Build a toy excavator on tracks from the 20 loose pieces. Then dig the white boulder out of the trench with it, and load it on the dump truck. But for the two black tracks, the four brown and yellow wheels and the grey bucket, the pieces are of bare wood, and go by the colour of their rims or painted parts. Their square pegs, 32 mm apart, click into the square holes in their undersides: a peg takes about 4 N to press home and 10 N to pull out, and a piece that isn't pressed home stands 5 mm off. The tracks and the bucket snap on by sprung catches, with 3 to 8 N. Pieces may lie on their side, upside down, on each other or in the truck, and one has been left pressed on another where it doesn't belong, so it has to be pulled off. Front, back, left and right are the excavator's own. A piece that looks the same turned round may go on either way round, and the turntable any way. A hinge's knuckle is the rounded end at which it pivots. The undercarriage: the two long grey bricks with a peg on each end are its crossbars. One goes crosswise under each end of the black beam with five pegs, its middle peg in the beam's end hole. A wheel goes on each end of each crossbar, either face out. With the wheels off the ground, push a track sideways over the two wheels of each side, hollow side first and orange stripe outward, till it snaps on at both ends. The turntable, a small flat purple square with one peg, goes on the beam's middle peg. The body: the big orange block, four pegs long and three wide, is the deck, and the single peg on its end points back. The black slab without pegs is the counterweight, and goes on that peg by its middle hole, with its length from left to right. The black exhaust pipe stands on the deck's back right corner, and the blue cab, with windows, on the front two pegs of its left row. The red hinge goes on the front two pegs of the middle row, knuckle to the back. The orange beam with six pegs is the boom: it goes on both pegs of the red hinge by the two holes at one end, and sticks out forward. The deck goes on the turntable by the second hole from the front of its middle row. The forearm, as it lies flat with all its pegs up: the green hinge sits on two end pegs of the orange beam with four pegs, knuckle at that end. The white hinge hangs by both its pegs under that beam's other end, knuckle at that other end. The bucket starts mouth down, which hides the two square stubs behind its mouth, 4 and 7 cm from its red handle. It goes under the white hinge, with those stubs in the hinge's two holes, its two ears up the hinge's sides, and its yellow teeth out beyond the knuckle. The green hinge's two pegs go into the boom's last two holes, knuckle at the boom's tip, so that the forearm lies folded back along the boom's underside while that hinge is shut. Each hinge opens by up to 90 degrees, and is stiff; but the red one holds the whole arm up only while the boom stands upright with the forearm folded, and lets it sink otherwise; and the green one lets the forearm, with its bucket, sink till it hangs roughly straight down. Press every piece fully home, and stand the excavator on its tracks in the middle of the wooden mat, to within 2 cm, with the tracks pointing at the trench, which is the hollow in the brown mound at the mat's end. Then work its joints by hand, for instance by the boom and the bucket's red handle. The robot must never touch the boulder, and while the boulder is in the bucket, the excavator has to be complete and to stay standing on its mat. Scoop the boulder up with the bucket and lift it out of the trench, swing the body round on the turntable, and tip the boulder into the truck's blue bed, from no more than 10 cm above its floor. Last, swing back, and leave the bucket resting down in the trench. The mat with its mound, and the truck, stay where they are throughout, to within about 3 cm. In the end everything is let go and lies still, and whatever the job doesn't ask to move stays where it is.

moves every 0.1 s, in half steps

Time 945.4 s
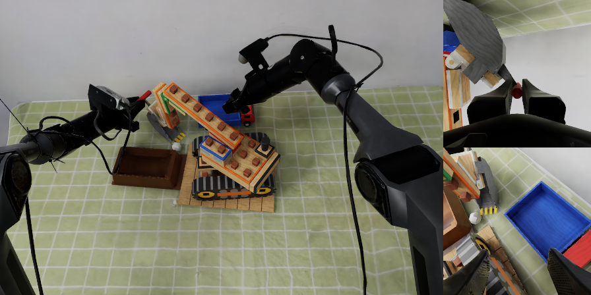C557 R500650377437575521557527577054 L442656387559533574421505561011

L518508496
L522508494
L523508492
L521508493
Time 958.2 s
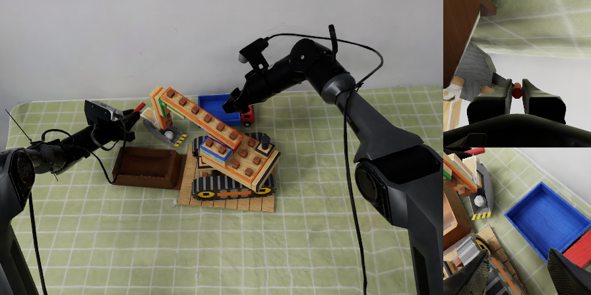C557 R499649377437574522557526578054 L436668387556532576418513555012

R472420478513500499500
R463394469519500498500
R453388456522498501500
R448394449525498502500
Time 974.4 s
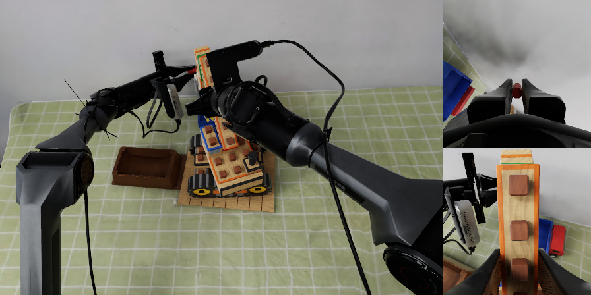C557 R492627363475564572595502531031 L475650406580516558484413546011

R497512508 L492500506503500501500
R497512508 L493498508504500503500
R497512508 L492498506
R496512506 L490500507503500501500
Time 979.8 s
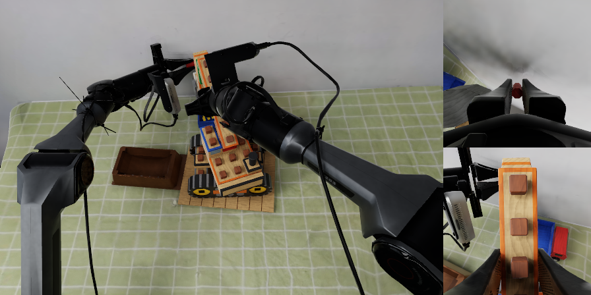C557 R491630366475564572595502531031 L475646408581515557487411543012

hold
hold
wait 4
R501502502
R501504502 L503500501503502501500
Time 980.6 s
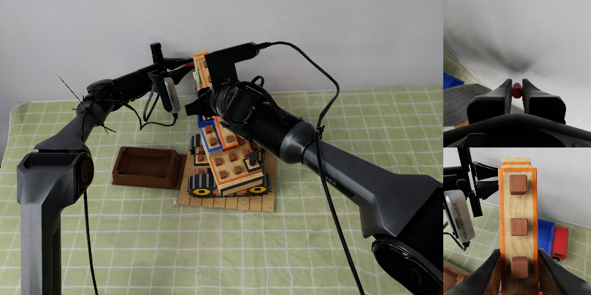C557 R491630366475564572595502531031 L475646408581515557487410542012

R500506504500502500500 L504500500
R501508506 L509500500503504501500
R503508505500506500500 L513500499503506501500
R503510507500508500500 L517498499503508501500
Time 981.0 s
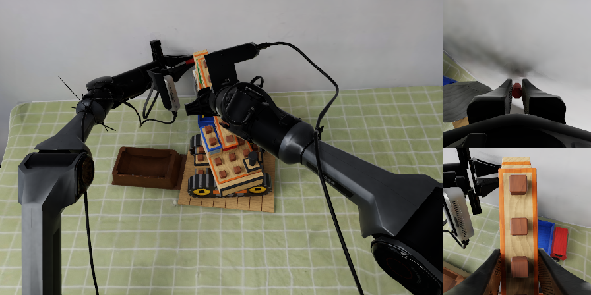C557 R491630366476564573595502530031 L475644409581514557488409540012

R503508505498508501500 L519494493503508501500
R503506505498506501500 L521488488501508502500
R504504503498506501500 L520488482501508502500
R504504503498506501500 L521486479500508500500
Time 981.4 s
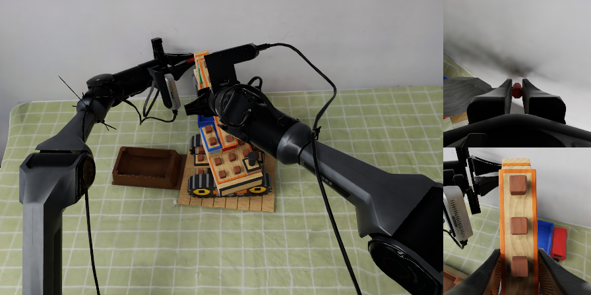C557 R491631367477564573596501529031 L476643409582515556489409540012

R503502501 L520486477502506499500
L519486475502506499500
L519486475503506501500
L517488479502506499500
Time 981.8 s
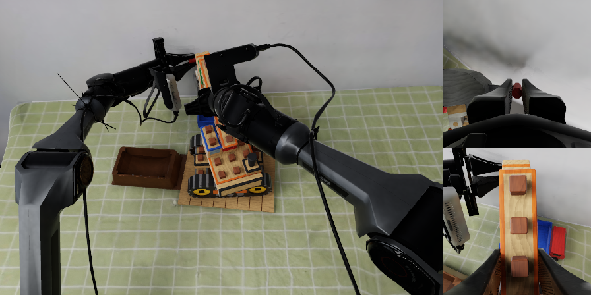C557 R491631367478564573596501528031 L477641407582516555490409540012

L513488481
L510492484
L510494489
L509494491
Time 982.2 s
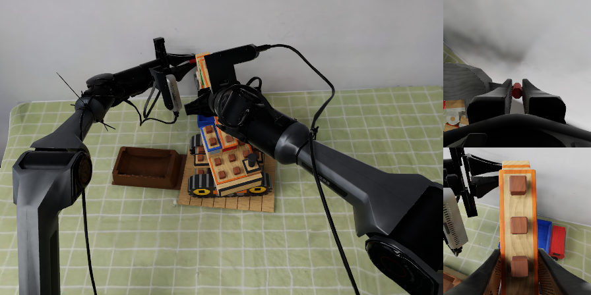C557 R491631367478564573596501527031 L478641405583516554491409540012

L507494492
L507496492
L507496492
L506496495
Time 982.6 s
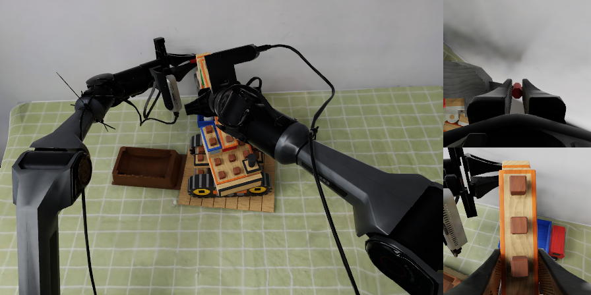C557 R491631367479565573596501527031 L478640405583515554491409540012

L505498496
L505500497
L504500498
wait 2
R500496500 L500498500
R501492497 L500496500
R500490496 L499492503
R502486495 L499488503
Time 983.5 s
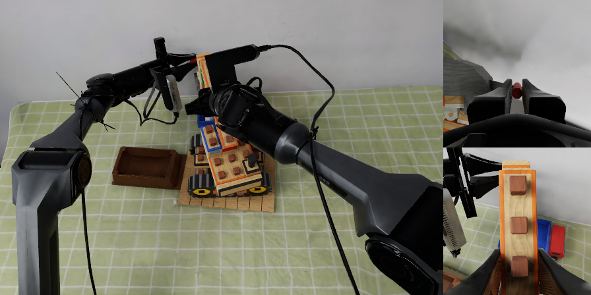C557 R492631367479565573596501527031 L478640404584514553490409540012

R503482492 L499480503
R504478489 L498474505
R503474488 L495468504500498500500
R505470487500498500500 L493468503498496501500
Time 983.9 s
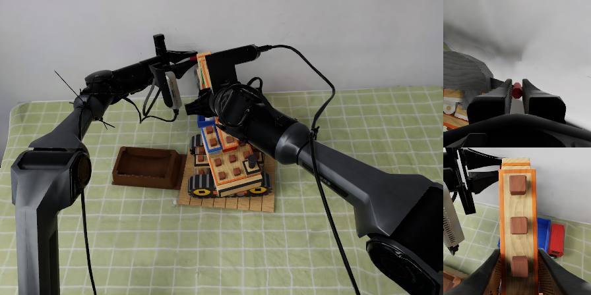C557 R492631366479565573596501526031 L479637405584514553490409541012

R502468486500490500500 L477470502493488499500
R497466484503484501500 L461474503488482499500
R491466485505476502500 L452482500475478494500
R487466486506470504500 L444488502464474488500
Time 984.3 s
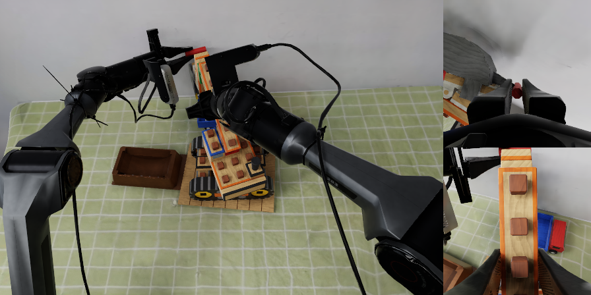C557 R492630364475568569594501533031 L476632403581517556485413547012

R480466490506462504500 L438496500457472485500
R475466489508458503500 L438502496457472483500
R472466487511454504500 L443504491456474481500
R470466488511452504500 L448504489457474478500
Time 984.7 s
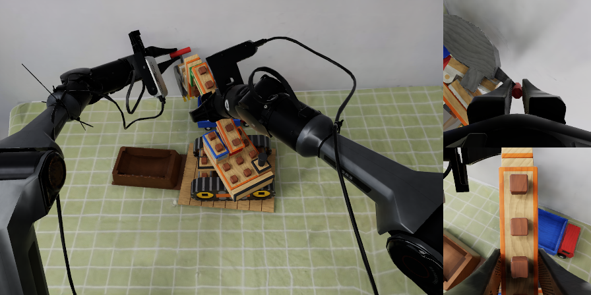C557 R490631363462569562587503550031 L467632401575523562469429564012

R470466488512450503500 L451502485458474476500
R468466484514450502500 L452502483460474475500
R467464480516448501500 L455502479462476471500
R466466478516448501500 L460500475464476470500
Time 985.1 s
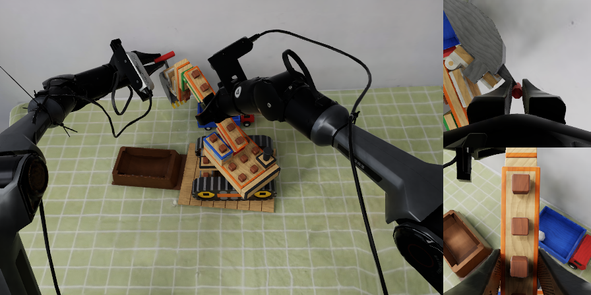C557 R488631361448568551574506568032 L458633397569528567451450572012

R464466475516446501500 L460500470466474470500
R463466473516446501500 L461498468467472467500
R462466471518444500500 L459498460470468468500
R463466469518444500500 L457498454471466467500
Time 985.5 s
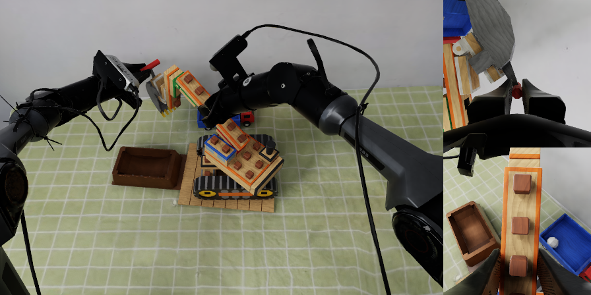C557 R486631360436567539557507582032 L450633389563530572433473569011

R463466464518442500500 L456498448474464468500
R464466461518442500500 L457498445477464469500
R464468457516442501500 L460498442480464467500
R466470456516442501500 L461498441482464466500
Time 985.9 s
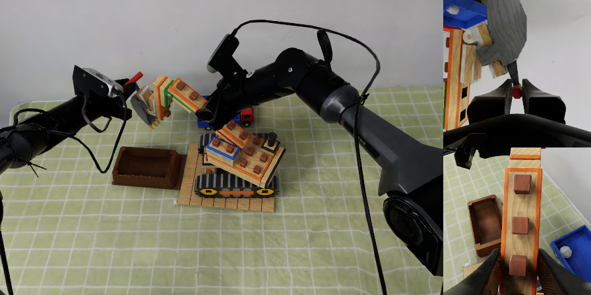C557 R484631357429566524537507593033 L443634378552531580417495556011

R467470458516446501500 L465500444485466467500
R471472461516454501500 L473500451486470471500
R472472464516460501500 L477498460491474476500
R475472470515468504500 L484496479495484485500
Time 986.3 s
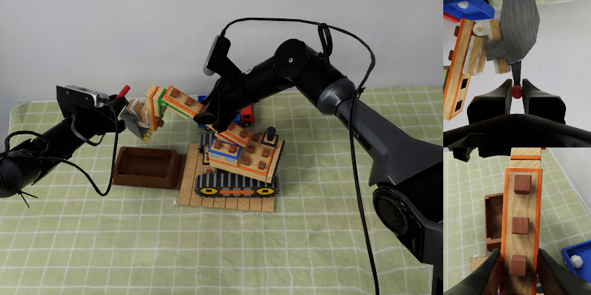C557 R483631354426566512522507597033 L439634369543530585410511542011

R478472473515474504500 L486496484497486488500
R479472474515478504500 L487496486497488488500
R477472475515478504500 L486498484497486488500
R479472479513480505500 L487498486496488491500
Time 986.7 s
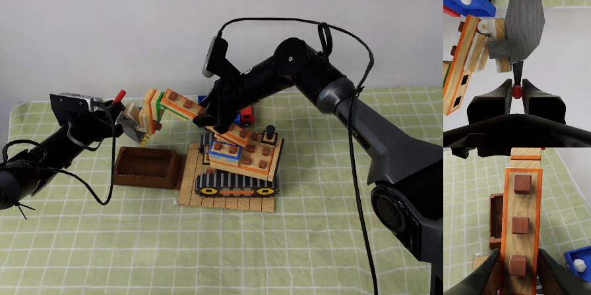C557 R482631353426566509517506598033 L437634365539529587408518536011

R480472481512482503500 L486500489497488493500
R480472481512482503500 L487500491497490493500
R483472482512484503500 L487502491497490493500
R483474483511486504500 L487502491497490493500
